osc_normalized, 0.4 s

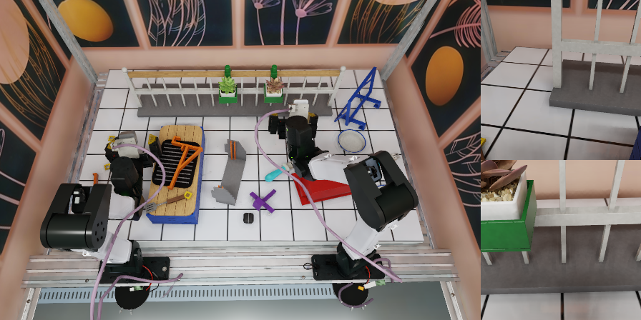R 442 -169 134, 95 -3 -31, -3 -100 0, 93. L 363 323 126, 98 15 -13, 15 -99 0, 93. Camera -164 1 945, 48 0 -88, -1 -100 0

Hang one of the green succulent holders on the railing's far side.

[0.065, 0.140, 0.034, -0.013, -0.007, 0.029, -1.00, 0.000, 0.000, 0.000, 0.000, 0.000, 0.000, -1.00]
